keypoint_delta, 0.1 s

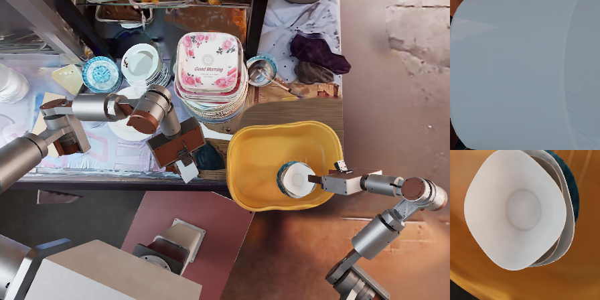R 302 1115 54, -53 84 15, 85 50 20, 84. L -123 1086 84, 13 85 -50, -85 -16 -50, 48. Camera 1258, 0 99 12, 100 0 0

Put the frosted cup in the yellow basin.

R500500500504503501496498499 L586517497547497500519496519
